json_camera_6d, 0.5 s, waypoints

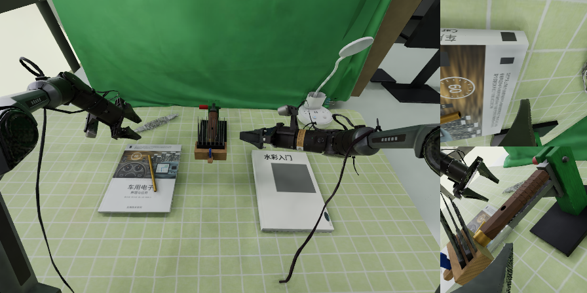R 95 -37 588, -86 -14 50, 51 -13 85, 99. L -281 -61 655, 43 38 82, -17 -86 49, 63. Camera 515, 4 -67 -74
{"right": {"position": [0.095, -0.037, 0.588], "rotation": [0.051, -0.982, -0.181, 0.515, -0.130, 0.848], "gripper": 0.099}, "left": {"position": [-0.281, -0.061, 0.655], "rotation": [-0.886, 0.350, 0.305, -0.171, -0.857, 0.487], "gripper": 0.063}}

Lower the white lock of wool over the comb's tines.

{"right": {"position": [0.095, -0.037, 0.588], "rotation": [0.050, -0.982, -0.183, 0.515, -0.132, 0.847], "gripper": 0.100}, "left": {"position": [-0.335, -0.085, 0.677], "rotation": [-0.592, 0.774, 0.225, -0.596, -0.609, 0.524], "gripper": 0.064}}
